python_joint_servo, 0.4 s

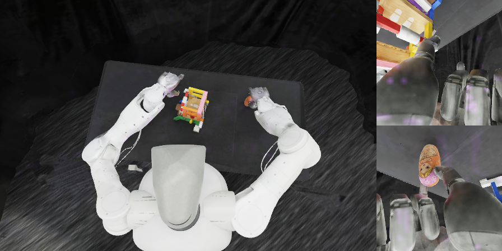R joints 103 -42 -63 73 -68 -22 -9, 565 -352 101, 21 -3 -98, -97 12 -21, 25, tips -44 -79 197, -44 -115 199, -24 -78 98, -3 -82 92, 18 -87 80. L joints 59 -32 29 86 -125 25 -12, 585 39 218, 34 -20 -92, 90 -19 38, 57, tips -51 61 200, -50 128 200, -25 75 101, -5 78 96, 15 80 86. Camera 42 -27 1288, 30 1 -96, 2 -100 -1
right.servo_j([1.792, -0.725, -1.092, 1.270, -1.189, -0.390, -0.149])
right.gripper.move(0.025)
right.move_thumb(-0.044, -0.079, 0.197)
right.move_index(-0.044, -0.115, 0.199)
right.move_middle(-0.024, -0.078, 0.098)
right.move_ring(-0.003, -0.082, 0.092)
right.move_little(0.018, -0.087, 0.080)
left.servo_j([1.031, -0.563, 0.514, 1.510, -2.175, 0.432, -0.215])
left.gripper.move(0.057)
left.move_thumb(-0.051, 0.061, 0.200)
left.move_index(-0.050, 0.128, 0.200)
left.move_middle(-0.025, 0.075, 0.101)
left.move_ring(-0.005, 0.078, 0.096)
left.move_little(0.015, 0.080, 0.086)

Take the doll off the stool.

right.servo_j([1.767, -0.717, -1.087, 1.247, -1.183, -0.399, -0.142])
right.gripper.move(0.000)
right.move_thumb(-0.044, -0.079, 0.198)
right.move_index(-0.044, -0.116, 0.199)
left.gripper.move(0.059)
left.move_little(0.015, 0.081, 0.086)
